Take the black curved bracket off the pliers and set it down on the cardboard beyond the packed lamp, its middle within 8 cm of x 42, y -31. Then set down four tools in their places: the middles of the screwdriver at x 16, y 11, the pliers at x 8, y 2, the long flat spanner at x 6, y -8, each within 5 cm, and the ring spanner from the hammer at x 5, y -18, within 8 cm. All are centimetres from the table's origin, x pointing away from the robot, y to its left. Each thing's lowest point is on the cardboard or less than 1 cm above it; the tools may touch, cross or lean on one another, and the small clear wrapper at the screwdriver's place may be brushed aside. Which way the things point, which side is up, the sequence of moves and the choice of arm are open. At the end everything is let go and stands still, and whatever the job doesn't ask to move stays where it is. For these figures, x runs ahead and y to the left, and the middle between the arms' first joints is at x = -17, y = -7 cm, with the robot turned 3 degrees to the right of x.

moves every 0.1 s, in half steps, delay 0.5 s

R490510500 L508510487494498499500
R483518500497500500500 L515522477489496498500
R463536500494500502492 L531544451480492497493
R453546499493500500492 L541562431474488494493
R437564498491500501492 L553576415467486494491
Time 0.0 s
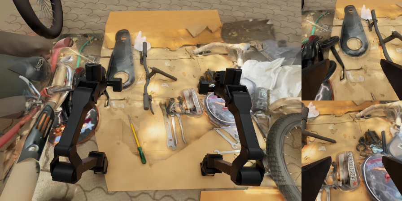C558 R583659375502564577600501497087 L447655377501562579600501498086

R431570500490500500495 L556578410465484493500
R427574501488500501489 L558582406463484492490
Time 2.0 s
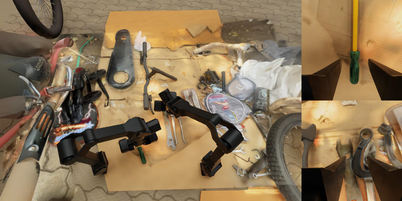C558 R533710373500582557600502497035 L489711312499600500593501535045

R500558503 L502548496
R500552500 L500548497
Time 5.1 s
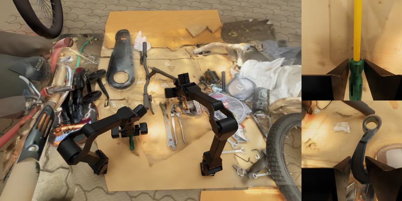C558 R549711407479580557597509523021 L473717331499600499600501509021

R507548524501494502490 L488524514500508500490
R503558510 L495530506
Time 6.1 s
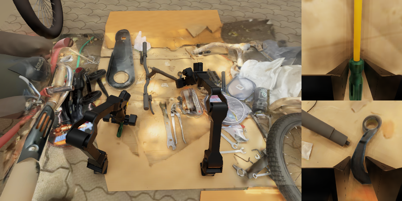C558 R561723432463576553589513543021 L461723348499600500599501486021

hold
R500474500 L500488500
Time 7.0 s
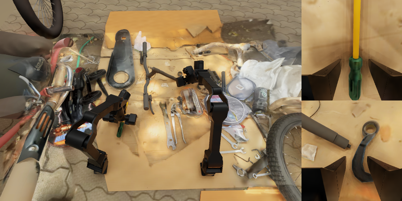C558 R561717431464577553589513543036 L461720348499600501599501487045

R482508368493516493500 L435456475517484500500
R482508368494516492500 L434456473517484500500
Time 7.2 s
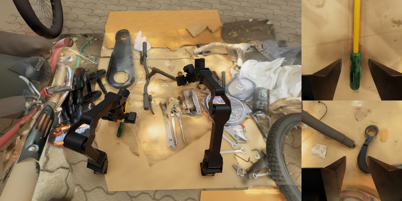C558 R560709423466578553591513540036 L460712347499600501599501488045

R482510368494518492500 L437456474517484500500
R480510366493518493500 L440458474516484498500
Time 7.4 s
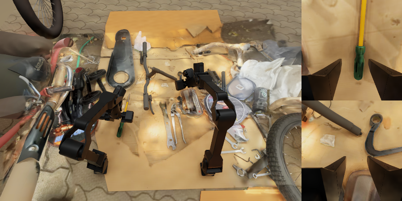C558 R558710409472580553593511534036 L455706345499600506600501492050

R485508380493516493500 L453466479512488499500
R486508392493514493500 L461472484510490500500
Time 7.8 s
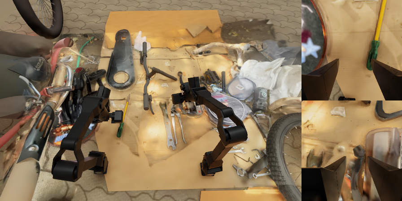C558 R554711383482584552597506523036 L442697340498598518600501505054

R498500484 L493494497
R500500493 L497496500
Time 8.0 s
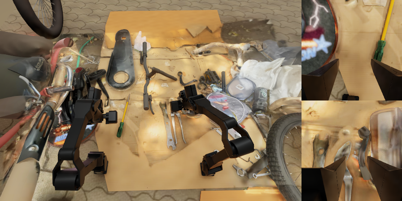C558 R552711370487586550598505518036 L437694338498598522600500509054

hold
hold
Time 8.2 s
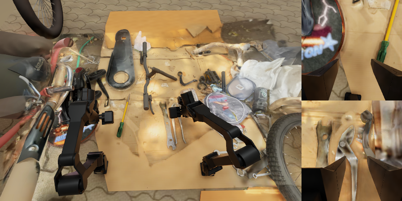C558 R551712361491587549599503513036 L434692336497597524599500513054

hold
hold
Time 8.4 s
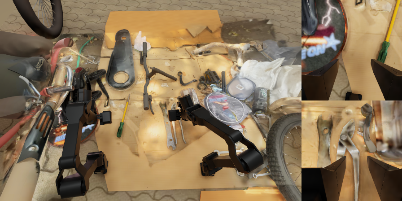C558 R550712359491586549599503513036 L433691336498597526599499512054

R500526503
R501552502
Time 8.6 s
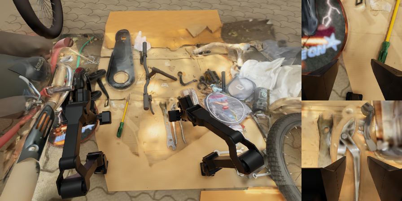C558 R550712359491586550599503513036 L433691336498597526599499512054

R502564499499498498500
R500556500
R500538500
R500522500
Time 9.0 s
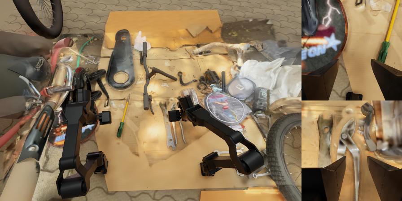C558 R550713359491586550599503513036 L433691336498597526599499512054

R499508498498500501473
R499504498498500501473
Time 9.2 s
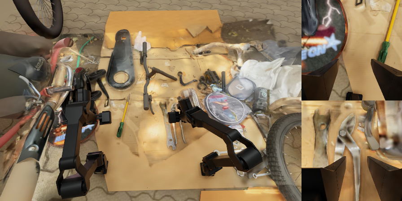C558 R551719359491586550599503513036 L433691336498597526599499512054

R499504498500500500478
R500502500500500500486
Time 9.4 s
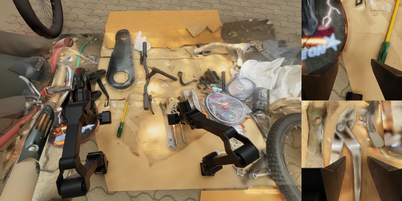C558 R551724359491586550599502513036 L433691336498597526599499512054

R500502500499500498486
R502502499499500498486
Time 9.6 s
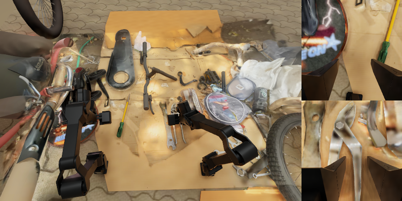C558 R551724360491586550599502513023 L433691336498597526599499512054

hold
R502480499
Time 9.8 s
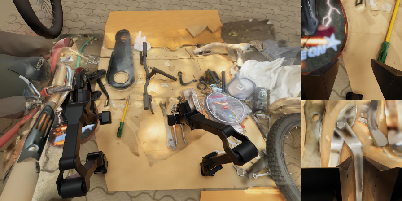C558 R550725359491586549599503514015 L433691336498597526599499512054

R500462497
R496450491
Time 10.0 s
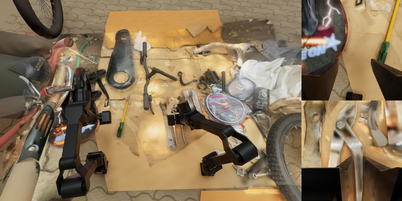C558 R550725359491586549599503514015 L433691336498597526599499512054

R490450480
R491470484
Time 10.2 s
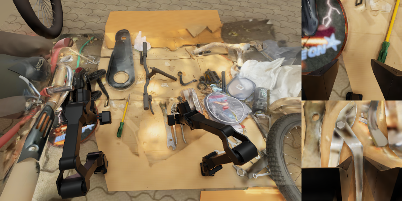C558 R550725359491586549599502514015 L433691336498597526599499512054

R497488495
R501496502
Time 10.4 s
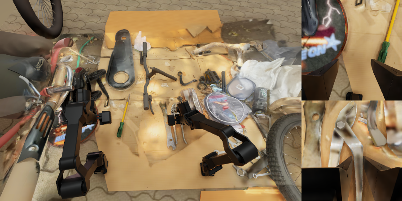C558 R551722359492587548599502513015 L433691336498597526599499512054

hold
R500496503
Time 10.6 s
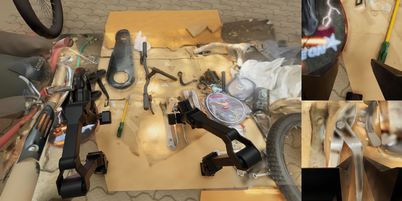C558 R550717357492587548599502514015 L433691336498597526599499512054

hold
hold
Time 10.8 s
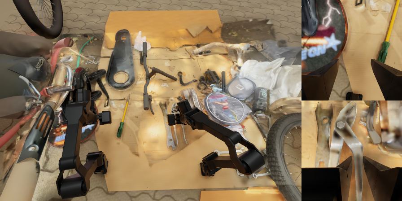C558 R550716356492587548599502514015 L433691336498597526599499512054

hold
hold
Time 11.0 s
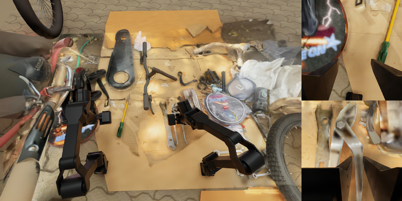C558 R550716356492587549599502513015 L433691336498597526599499512054

R484500484
R468502466500498500490
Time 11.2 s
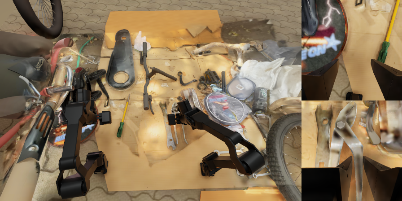C558 R550716356492587549599502513015 L433691336498597526599499512054

R443502438498496501490
R424504419
R409504410500496500490
R404504414500494500490
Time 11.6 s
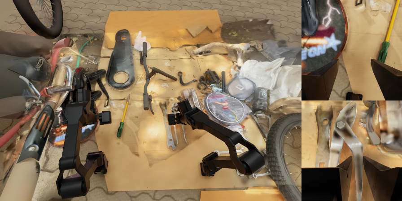C558 R549715356492587549599501514015 L433691336498597526599499512054

R392502435
R382502452500496500490
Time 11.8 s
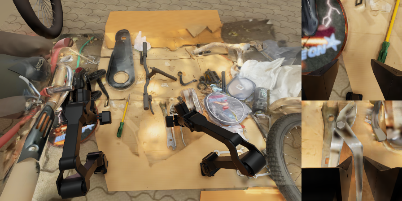C558 R544716350491587549599502515015 L433691336498597526599499512054

R373500481501494502490
R368502498500494503490
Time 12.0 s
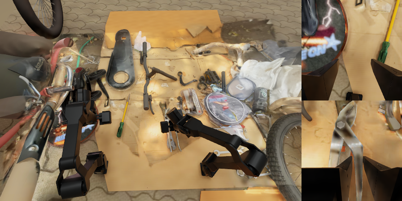C558 R535716341490587548599502516015 L433691336498597526599499512054

R387500542
R409496575501498502490
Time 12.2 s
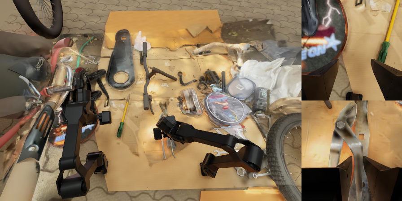C558 R524716333490587548598501519015 L433691336498597526599499512054

R441498586
R460500578
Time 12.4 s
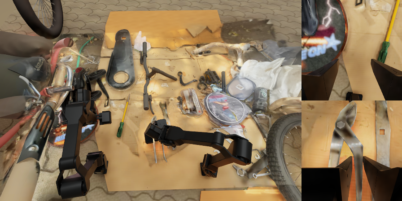C558 R512717331489587548598502520015 L433691336498597526599499512054

R478520545
R489534523
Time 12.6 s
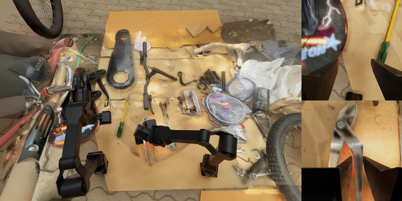C558 R499717333487587547598503521015 L433691336498597526599499512054

R498532504
R500522500
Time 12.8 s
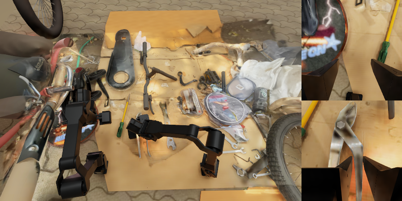C558 R493717343487587548598502522015 L433691336498597526599499512054

R500508500501500502520
R503506500500500500520
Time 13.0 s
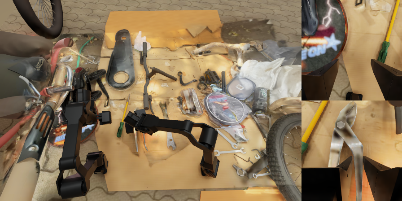C558 R490718349487587548598503522015 L433691336498597526599499512054

R500500500500500500519
hold
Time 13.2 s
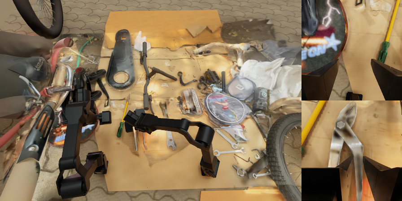C558 R490722349487587548598502522015 L433691336498597526599499512054

hold
hold
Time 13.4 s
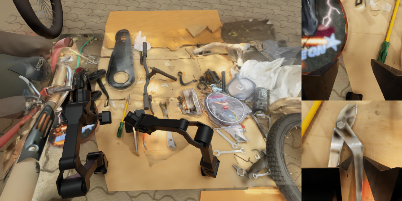C558 R490723349487587548598502522015 L433691336498597526599499512054

hold
hold
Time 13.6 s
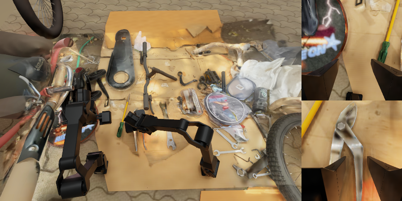C558 R490723349486586548598503522035 L433691336498597526599499512054

hold
hold
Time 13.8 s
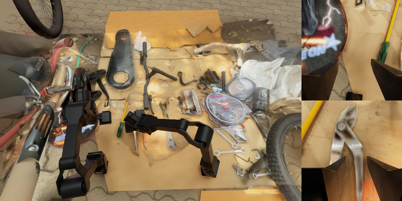C558 R490723349486586548598503522034 L433691336498597526599499512054

R502474499500500500506 L507502500
R502446499500500500506 L516504501
R532438497500508500500 L532506499497500500500
R561446493498516501500 L542508500
R603470485497526502500 L557510501494500499500
R628486482497534502500 L569512500493500500500
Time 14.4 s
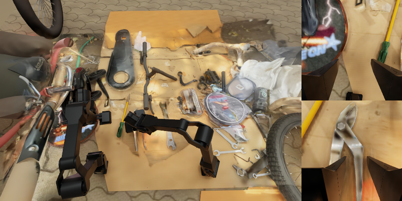C558 R490722349487587548598503522035 L433691336498597526599499512054

R641496477495536503500 L576512500493500500500
R641494477495536503500 L579512500494500499500
